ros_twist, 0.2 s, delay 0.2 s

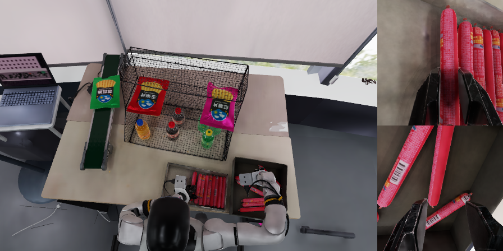R 256 -352 75, 29 -10 -95, 95 14 28, 36. L 208 -62 20, 59 -43 -68, -9 -88 47, 15. Camera -10 -43 1113, 44 1 -90, 5 -100 1

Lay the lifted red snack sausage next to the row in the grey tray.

right_twist: {linear: {x: 0.000, y: -0.028, z: -0.013}, angular: {x: 0.07, y: 0.13, z: -0.15}}
right_gripper: {position: 0.036}
left_twist: {linear: {x: 0.000, y: -0.001, z: 0.002}, angular: {x: 0.00, y: 0.00, z: 0.00}}
left_gripper: {position: 0.007}
